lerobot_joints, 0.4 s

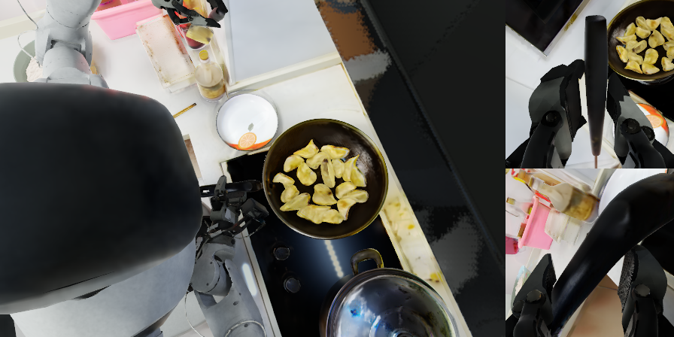R joints -31 -50 -24 -126 13 14 -34, 224 102 165, 43 88 -19, 44 -39 -81, 59. L joints 101 -34 -165 -131 -21 -37 -77, 295 310 530, 72 -61 -35, -70 -60 -40, 16. Camera 217 -107 1026, 9 26 -96, 95 -32 0
{"right_j1.pos": -31.1, "right_j2.pos": -49.7, "right_j3.pos": -24.3, "right_j4.pos": -125.5, "right_j5.pos": 12.5, "right_j6.pos": 13.8, "right_j7.pos": -33.8, "right_grip.pos": 49, "left_j1.pos": 101.1, "left_j2.pos": -34.1, "left_j3.pos": -165.2, "left_j4.pos": -131.3, "left_j5.pos": -21.0, "left_j6.pos": -37.2, "left_j7.pos": -76.8, "left_grip.pos": 14}

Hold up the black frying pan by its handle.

{"right_j1.pos": -30.4, "right_j2.pos": -47.8, "right_j3.pos": -20.6, "right_j4.pos": -129.6, "right_j5.pos": 14.5, "right_j6.pos": 16.5, "right_j7.pos": -30.9, "right_grip.pos": 15, "left_j1.pos": 101.1, "left_j2.pos": -34.1, "left_j3.pos": -165.2, "left_j4.pos": -131.3, "left_j5.pos": -21.0, "left_j6.pos": -37.2, "left_j7.pos": -76.8, "left_grip.pos": 0}
